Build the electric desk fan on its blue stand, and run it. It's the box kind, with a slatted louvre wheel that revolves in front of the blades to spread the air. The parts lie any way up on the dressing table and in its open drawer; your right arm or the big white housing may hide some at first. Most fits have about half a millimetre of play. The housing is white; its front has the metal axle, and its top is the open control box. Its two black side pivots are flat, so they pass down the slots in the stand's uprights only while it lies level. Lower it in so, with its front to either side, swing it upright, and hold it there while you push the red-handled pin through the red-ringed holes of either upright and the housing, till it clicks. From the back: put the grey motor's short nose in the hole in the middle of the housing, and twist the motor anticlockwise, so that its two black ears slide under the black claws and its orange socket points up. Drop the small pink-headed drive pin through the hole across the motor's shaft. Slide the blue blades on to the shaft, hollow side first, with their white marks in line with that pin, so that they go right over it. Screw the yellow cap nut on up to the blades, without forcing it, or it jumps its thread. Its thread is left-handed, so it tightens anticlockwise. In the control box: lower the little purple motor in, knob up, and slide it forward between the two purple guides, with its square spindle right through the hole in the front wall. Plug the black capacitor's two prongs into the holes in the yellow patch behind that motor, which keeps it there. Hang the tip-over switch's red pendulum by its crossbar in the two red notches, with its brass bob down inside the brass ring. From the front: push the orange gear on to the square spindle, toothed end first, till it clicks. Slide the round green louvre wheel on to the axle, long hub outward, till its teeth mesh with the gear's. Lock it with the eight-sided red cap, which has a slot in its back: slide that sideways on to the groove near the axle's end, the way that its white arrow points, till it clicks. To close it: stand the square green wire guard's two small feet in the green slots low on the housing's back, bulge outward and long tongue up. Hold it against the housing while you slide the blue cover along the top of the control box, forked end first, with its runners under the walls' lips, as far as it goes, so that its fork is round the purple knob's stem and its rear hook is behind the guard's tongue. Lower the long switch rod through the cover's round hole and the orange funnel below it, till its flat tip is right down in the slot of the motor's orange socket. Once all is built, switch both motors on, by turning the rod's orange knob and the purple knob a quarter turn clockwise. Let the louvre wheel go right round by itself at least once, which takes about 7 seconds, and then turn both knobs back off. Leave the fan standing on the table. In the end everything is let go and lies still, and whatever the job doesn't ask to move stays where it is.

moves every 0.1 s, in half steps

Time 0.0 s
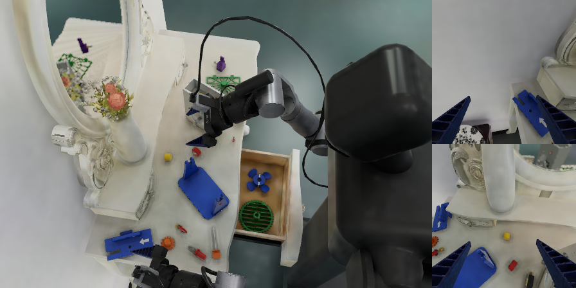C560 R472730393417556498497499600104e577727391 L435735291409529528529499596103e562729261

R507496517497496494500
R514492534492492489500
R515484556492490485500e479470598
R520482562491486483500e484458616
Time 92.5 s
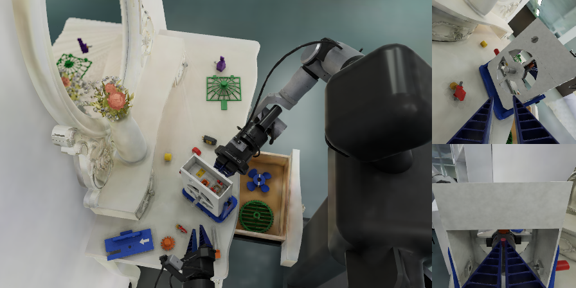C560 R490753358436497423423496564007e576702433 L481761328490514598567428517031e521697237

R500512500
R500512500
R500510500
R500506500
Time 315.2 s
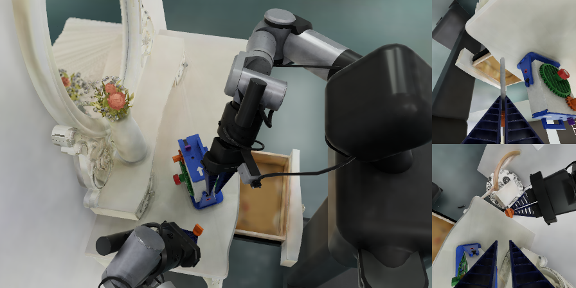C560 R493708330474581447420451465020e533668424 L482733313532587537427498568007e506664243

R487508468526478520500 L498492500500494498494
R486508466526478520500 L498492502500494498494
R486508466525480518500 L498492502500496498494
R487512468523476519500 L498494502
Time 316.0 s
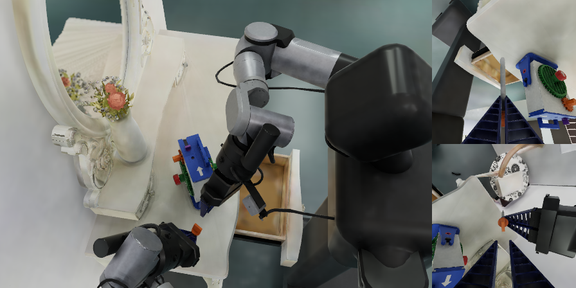C560 R489712320468586461444450434020e521664408 L481732313532587538424500565007e506663243

R493520493 L500496502
R495516495
R493514497
R493514497
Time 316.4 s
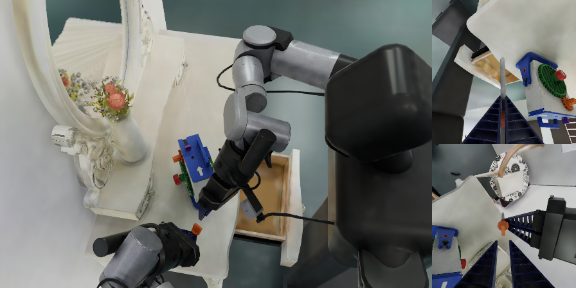C560 R488715318468586461444450434020e521665407 L481731313532587538424500565007e505663243

R495514497
R495514497
R496510499e498490498
R498504500e498486498
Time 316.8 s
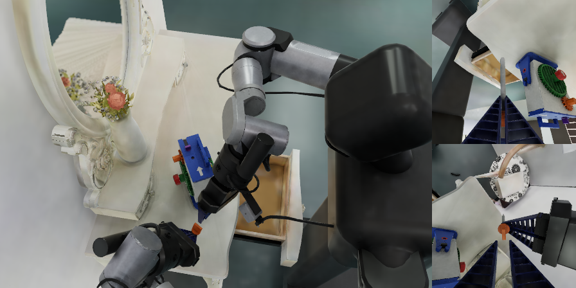C560 R487717317468586461444450434020e521666406 L481731313532587538424500565007e505663243

R496500503
hold
hold
R491512497502500500500
R485524494
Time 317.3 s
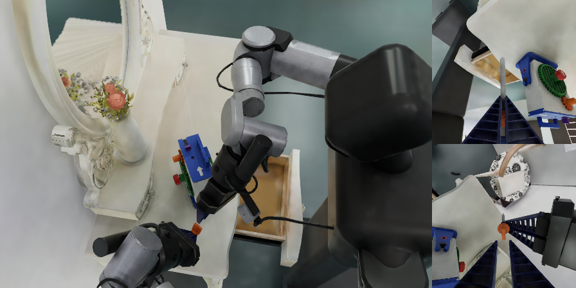C560 R486718317468587462444450434020e520665406 L481731313532587538424500565007e505663243

R489526492
R493524493
R493520493
R495512497e498490498
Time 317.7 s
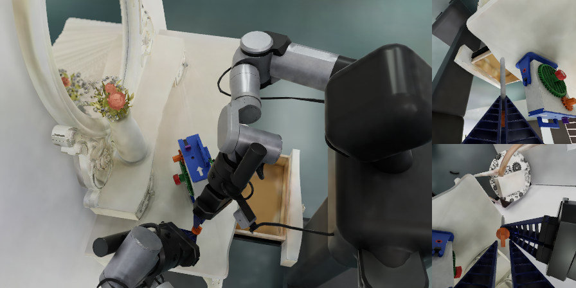C560 R484722315468587462444450433020e520667404 L481731313532587538424500565007e505663243

R497510496e498486498
R494510499
R493512497
R495512495
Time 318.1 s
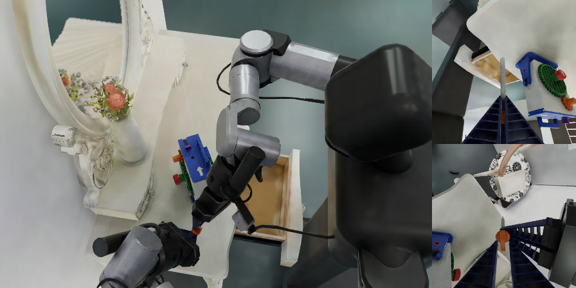C560 R484724315468587462444450433020e520666403 L481731313532587538424500565007e505663243

R495514497
R498510498
R500504500e498490500
Re498488500
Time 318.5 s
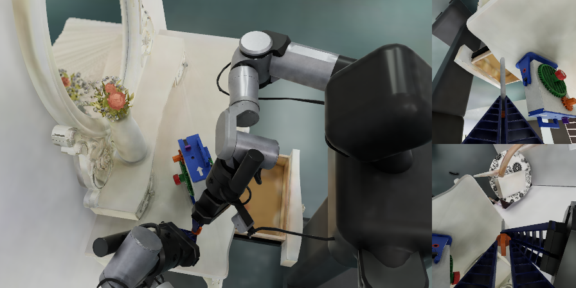C560 R483726314468587462444450433020e519666403 L481731313532587538424500565007e505663243

hold
hold
R498502500500498500481
R498502500500498500481
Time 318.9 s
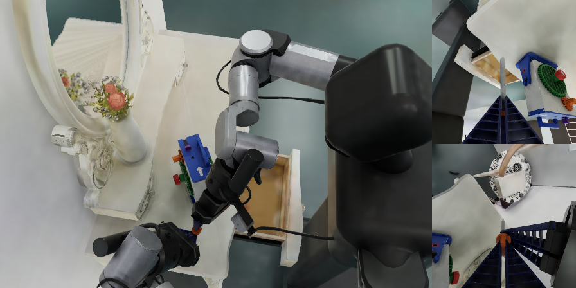C560 R483726314469587462445450433007e519665403 L481731313532587538424500565007e505663243

R498500502500500502494
R498500502500500502495
R498500502500500500495
hold
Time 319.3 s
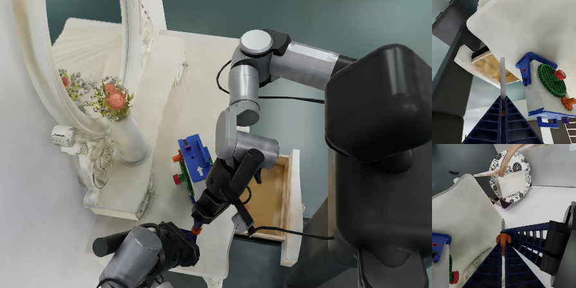C560 R483726314468587462445450433006e519665403 L481731313532587538424500565007e505663243

hold
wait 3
L500500500500498500514
L500500500500498500514
L500500500500500500510
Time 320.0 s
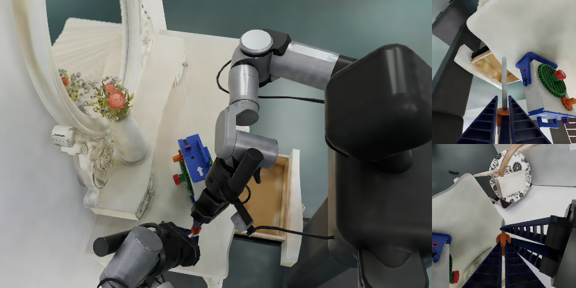C560 R483726314468587462445450433007e520665403 L482731313532587538424500565019e506663243

hold
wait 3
L495490495
L492478489
L487470484
